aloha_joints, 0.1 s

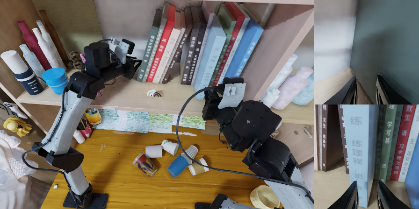R joints 49 61 99 -38 35 0, 245 -176 540, 97 24 -1, 24 -97 1, 26. L joints -25 101 137 -46 6 3, 420 95 523, 84 -51 -17, -52 -85 -3, 26. Camera -130 -31 868, 67 5 -74, 8 -100 1
[-0.433, 1.760, 2.385, -0.798, 0.109, 0.045, 0.26, 0.856, 1.073, 1.723, -0.667, 0.614, 0.001, 0.26]

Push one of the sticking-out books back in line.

[-0.461, 1.790, 2.367, -0.747, 0.193, 0.041, 0.70, 0.856, 1.073, 1.723, -0.667, 0.614, 0.001, 0.26]
